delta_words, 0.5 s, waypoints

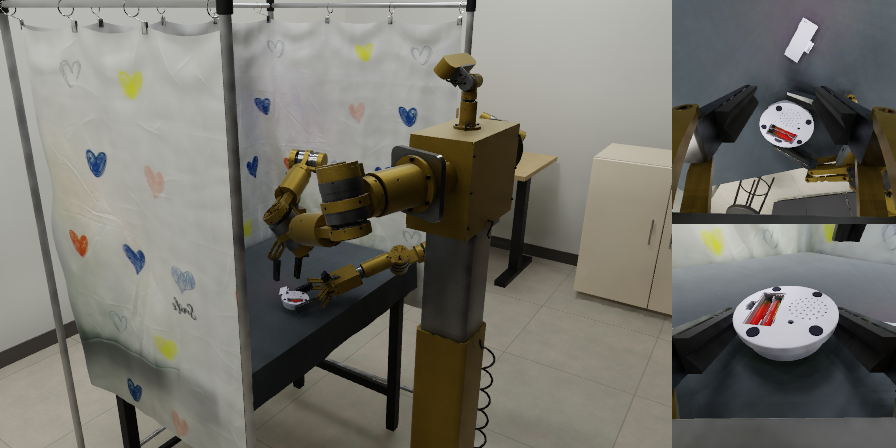R -137 856 1634, -91 32 -27, -28 0 96, 85. L -155 795 1694, -9 99 -8, 87 12 49, 58. Camera 875, 0 34 94, 100 0 0

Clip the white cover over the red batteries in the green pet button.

R down 1 away 2 tipaway 0 close 41 L left 8 down 15 away 34 tipaway 2 ccw 42 tipright 4 open 1
